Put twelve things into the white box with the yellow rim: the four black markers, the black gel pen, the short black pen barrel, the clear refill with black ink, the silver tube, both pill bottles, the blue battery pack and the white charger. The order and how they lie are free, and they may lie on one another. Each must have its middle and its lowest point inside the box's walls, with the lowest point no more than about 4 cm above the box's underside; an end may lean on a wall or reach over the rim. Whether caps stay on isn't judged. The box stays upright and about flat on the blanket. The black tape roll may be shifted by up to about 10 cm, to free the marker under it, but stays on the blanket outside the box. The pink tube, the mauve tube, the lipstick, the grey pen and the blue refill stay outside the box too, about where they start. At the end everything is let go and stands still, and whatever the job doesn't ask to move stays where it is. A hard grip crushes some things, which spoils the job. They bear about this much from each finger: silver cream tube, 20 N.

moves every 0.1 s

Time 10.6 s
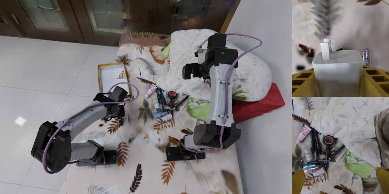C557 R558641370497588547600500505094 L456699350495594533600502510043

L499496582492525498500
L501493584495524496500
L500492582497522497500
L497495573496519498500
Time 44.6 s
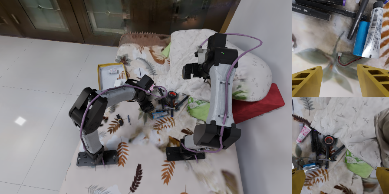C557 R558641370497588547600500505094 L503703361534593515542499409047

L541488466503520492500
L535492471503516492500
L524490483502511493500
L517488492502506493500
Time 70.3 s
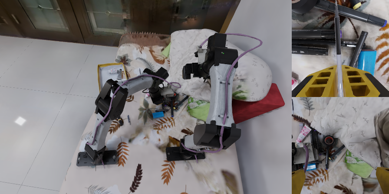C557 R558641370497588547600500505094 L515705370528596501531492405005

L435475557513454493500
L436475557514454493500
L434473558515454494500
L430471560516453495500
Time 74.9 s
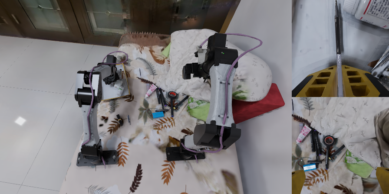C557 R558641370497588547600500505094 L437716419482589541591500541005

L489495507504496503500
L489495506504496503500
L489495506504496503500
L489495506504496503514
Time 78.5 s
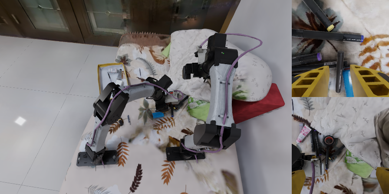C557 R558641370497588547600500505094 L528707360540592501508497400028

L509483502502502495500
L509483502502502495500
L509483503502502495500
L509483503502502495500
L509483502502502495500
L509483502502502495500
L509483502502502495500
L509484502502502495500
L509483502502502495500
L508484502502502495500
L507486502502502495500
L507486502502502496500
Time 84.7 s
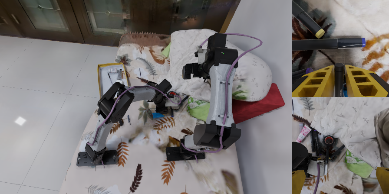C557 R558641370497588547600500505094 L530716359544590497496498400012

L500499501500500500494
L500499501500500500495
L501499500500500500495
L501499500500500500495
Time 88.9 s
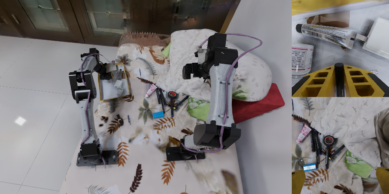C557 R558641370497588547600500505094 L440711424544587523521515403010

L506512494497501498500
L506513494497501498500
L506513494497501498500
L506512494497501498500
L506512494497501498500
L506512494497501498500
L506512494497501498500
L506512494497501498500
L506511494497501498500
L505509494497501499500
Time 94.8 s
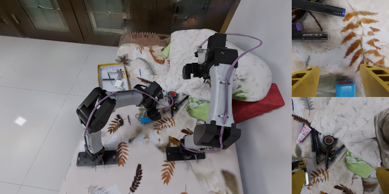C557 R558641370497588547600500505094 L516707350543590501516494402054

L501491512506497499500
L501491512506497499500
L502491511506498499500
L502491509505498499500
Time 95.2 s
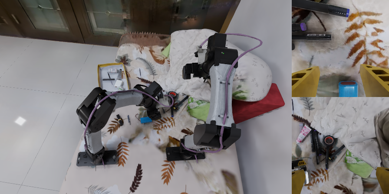C557 R558641370497588547600500505094 L516707351543590504518496402054

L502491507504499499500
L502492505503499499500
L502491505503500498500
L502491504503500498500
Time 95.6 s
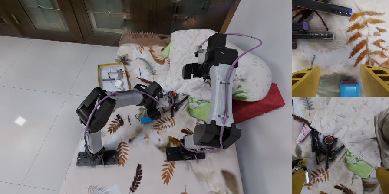C557 R558641370497588547600500505094 L516707352542590505519497402054

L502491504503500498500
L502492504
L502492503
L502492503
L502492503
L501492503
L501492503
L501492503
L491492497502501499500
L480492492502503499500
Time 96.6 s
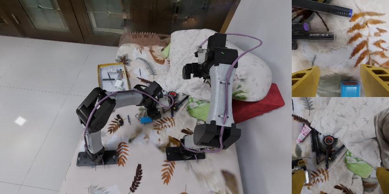C557 R558641370497588547600500505094 L516707352543590506519498402054

L467492485502505499500
L460490483502506498500
L463490484502506497500
L468491484501507497500
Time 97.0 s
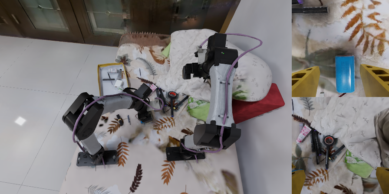C557 R558641370497588547600500505094 L502706347542590507516499401054

L482493488500507497500
L492494491499506498500
L499495494499505498500
L500495495499504498500
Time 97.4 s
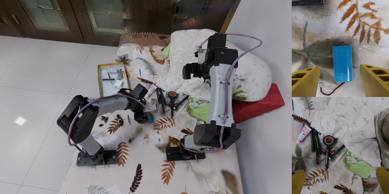C557 R558641370497588547600500505094 L499706346543590506513500401054

L500495495499503498500
L500495496499502498500
L500495496
L500495496
L500495496
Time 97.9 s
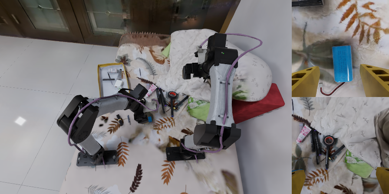C557 R558641370497588547600500505094 L499706346543590505512500401054

L500495496
L499496496
L499497497
L499499498
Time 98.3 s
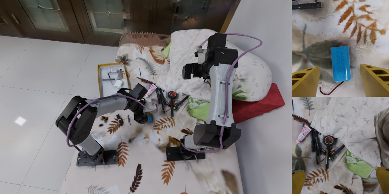C557 R558641370497588547600500505094 L499704345544589504511499401054

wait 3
L499509499499499504500
L499518500498497509500
L499524500498496512500
L498529501497495515500
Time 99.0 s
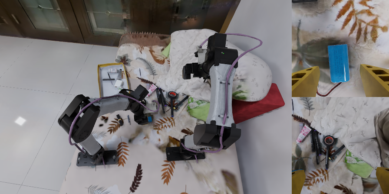C557 R558641370497588547600500505094 L499708344539592502512498401054

L499525503499495512500
L500520507501496509500
L501516508502496506500
L502515509502497504500
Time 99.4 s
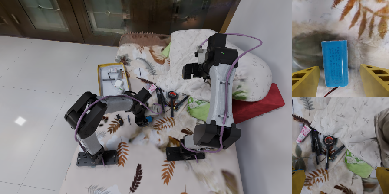C557 R558641370497588547600500505094 L498714343532595501514497401054

L503514508502498503500
L503513506502498502500
L502511505502498502500
L501509504502499502500
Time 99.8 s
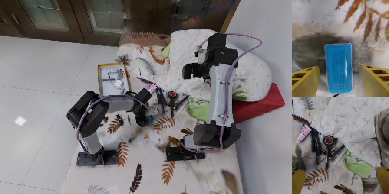C557 R558641370497588547600500505094 L499715344532595503515498401054

L500509503501499503500
L499509502501499503500
L499509501500499503500
L499509501500499503500
L499509501500499503500
L499509501500499503500
L499509501500499503500
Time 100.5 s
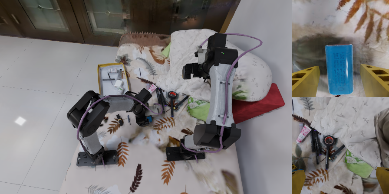C557 R558641370497588547600500505094 L499716345532595503515498401054

L499508501500499503500
L499504501
L500501501
hold
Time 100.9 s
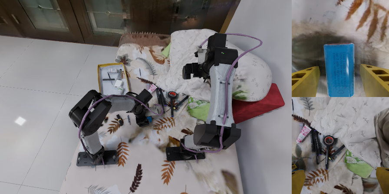C557 R558641370497588547600500505094 L498718345530595503516498401054

hold
L501500501501500500495
L501500501501500500495
L501500501501500500491
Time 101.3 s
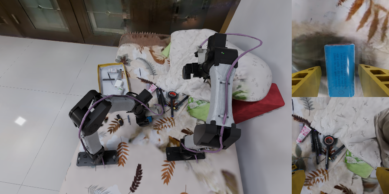C557 R558641370497588547600500505094 L498718345530595503516498401050

L500500501500500500491
L500500500500499500491
L500500500500500500491
L500500500500500500491
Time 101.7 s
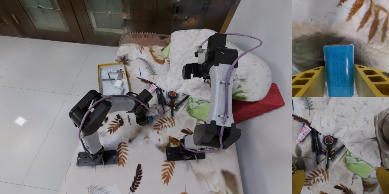C557 R558641370497588547600500505094 L498718345530595504516499401036

L500500500500500501491
L500500500500500501491
L500500500500500500495
L500500500500500500495
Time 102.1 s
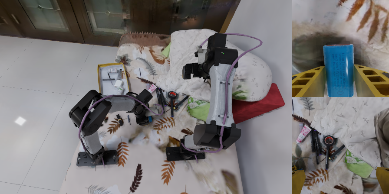C557 R558641370497588547600500505094 L498718345530595504516499401036

L500500500500500501495
L500500500500500500506
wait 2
L500490500
L500480500
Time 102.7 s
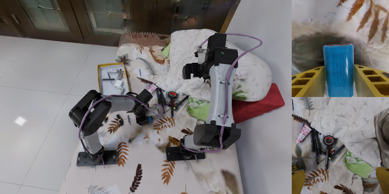C557 R558641370497588547600500505094 L498717345530595503516498401036

L499463501
L500446503502501500500
L490438520505502499500
L477440534507504499500
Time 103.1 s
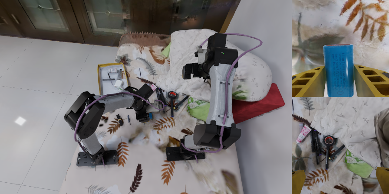C557 R558641370497588547600500505094 L498706348530595504515500401036

L458460547507505500500
L447478553506506502500
L447488554506509501500
L452493555506512501500
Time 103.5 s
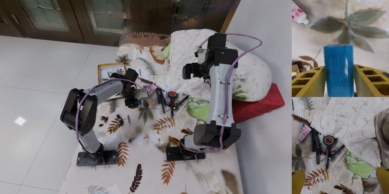C557 R558641370497588547600500505094 L481700366527596511517507402036

L455494556506513499500
L456492557507514498500
L458491557507513498500
L460491555507513498500
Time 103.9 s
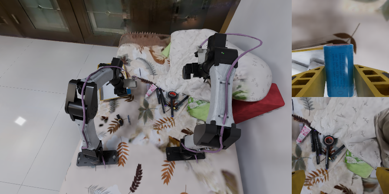C557 R558641370497588547600500505094 L465700387526595515511513401036

L464492550506512498500
L465492547506512497500
L467492543505511497500
L468492541505510497500
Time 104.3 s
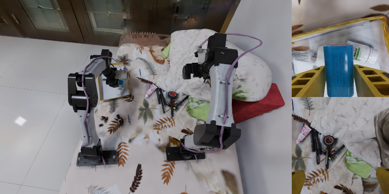C557 R558641370497588547600500505094 L452700404527594519504519402036

L471493537504509497500
L474493533503508496500
L477495529502508496500
L479497526502507496500
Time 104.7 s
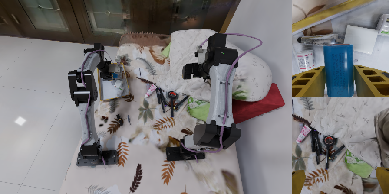C557 R558641370497588547600500505094 L442700418528593523499524403036

L483503520501507496500
L487509516501506496500
L494514509500505496500
L499517506500504496500
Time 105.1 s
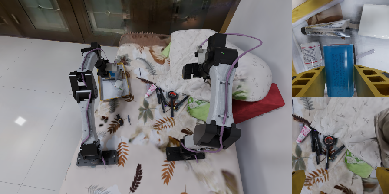C557 R558641370497588547600500505094 L437704424528593523496525403036

L502514504501503496500
L503512505502502496500
L503510504502502496500
L503510502501502496500
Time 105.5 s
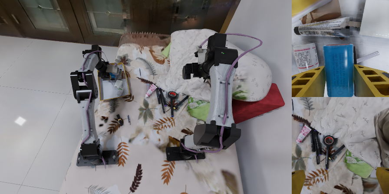C557 R558641370497588547600500505094 L437709425529593522495525403036

L504507501501502496500
L504504500500502496500
L504502500500502496500
L503500500500501496500
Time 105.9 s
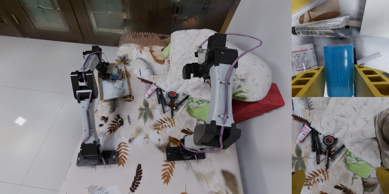C557 R558641370497588547600500505094 L437710425529593522495525403036

L504500501501501496500
L504499501501501496500
L503499500501502496500
L503499499500502496500
L504499499500502496500
L504499499500501496500
L504499499500501496500
L503499499500501496500
L504499499500502496500
L504499499500502496500
L504499499500502496500
L504499499500501496500
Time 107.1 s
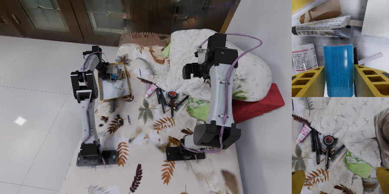C557 R558641370497588547600500505094 L437710425529593523494525403036

L504499499500501496500
L503499499500501496500
L502500499500501497500
L502500499500501497500
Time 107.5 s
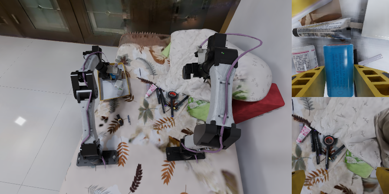C557 R558641370497588547600500505094 L438710425530593523494526404036

hold
hold
L501500499500501497514
L501500499500501497512
L500500499499501498507
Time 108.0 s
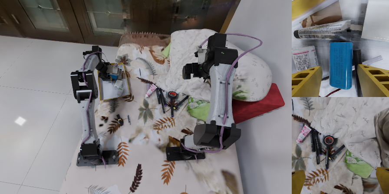C557 R558641370497588547600500505094 L438710425531592523494526404048

hold
L499501499
hold
L497488498
L496475496
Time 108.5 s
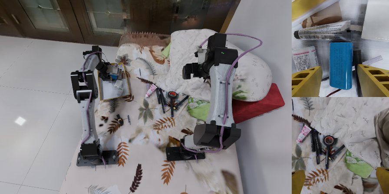C557 R558641370497588547600500505094 L438709425532592523494526404048

L508466486498491499500
L520462477497483499500
L541468464495472499500
L556466465498465500500
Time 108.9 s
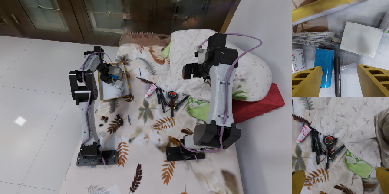C557 R558641370497588547600500505094 L445705414529594518508517402048

L565471469501460500500
L564477473501456500495
L557483475501453500495
L554485475501450499493
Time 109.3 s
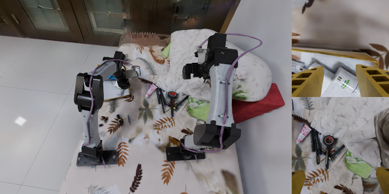C557 R558641370497588547600500505094 L469703400521595521540511409042

L553484473501449498491
L554482472502449498494
L555482471503449497493
L554483469503448496495
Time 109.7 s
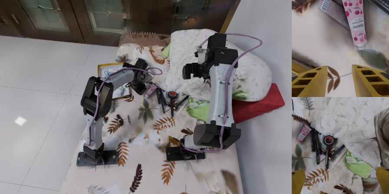C557 R558641370497588547600500505094 L492702387513596524572508431032

L553484466503448496500
L551484466502448496500
L549485472503450496500
L547492474503451496500
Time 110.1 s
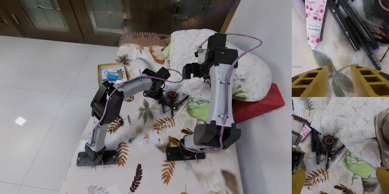C557 R558641370497588547600500505094 L513699373508596527594502465030

L536505476502455498500
L528512478501459500500
L518516485502466501500
L512517492504472501500
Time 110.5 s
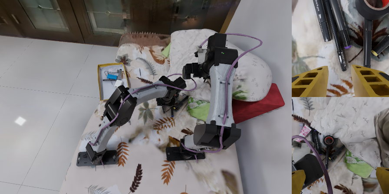C557 R558641370497588547600500505094 L526704364502597526600499498030

L502510499505480502500
L498502504505487502500
L496495508506492502500
L496493509506495503500
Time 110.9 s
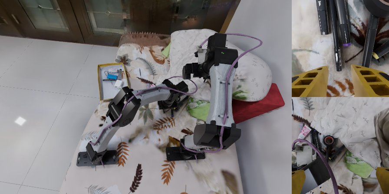C557 R558641370497588547600500505094 L527707362499597526600498509030

L496493508505496503500
L496493508505497503500
L495495507505498503500
L494496507504498504500
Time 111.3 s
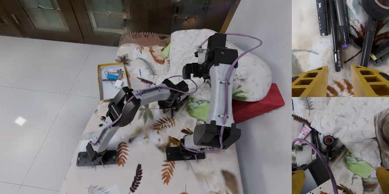C557 R558641370497588547600500505094 L527707363500596526599498510030

L494496507504498504500
L494496507504498504500
L495496507505498504500
L495496506505498504500
L495496506504498503500
L496497505503499503500
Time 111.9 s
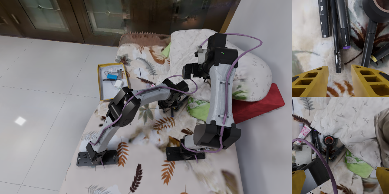C557 R558641370497588547600500505094 L527706363499596528599498511030

L496497504503499503500
L496497504503499503500
L496497504503499503500
L496497504503499503500
L496497504503499503500
L497498503502499502500
